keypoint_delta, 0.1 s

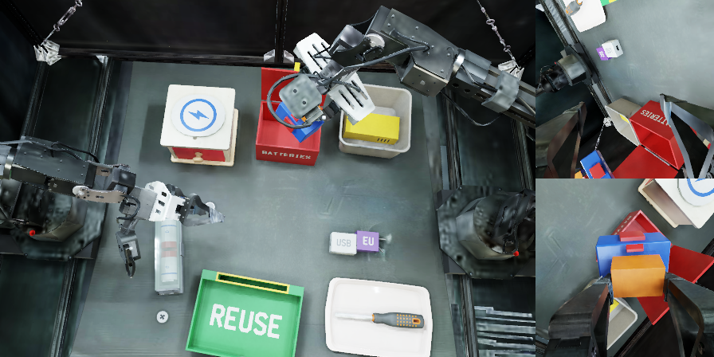R 81 641 340, -30 95 1, -61 -20 77, 43. L -97 733 165, 80 58 -13, -51 78 37, 71. Camera 923, 1 95 30, 100 -1 0

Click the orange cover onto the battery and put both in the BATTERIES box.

R481501528517503528533508511 L489513514459526494488535499
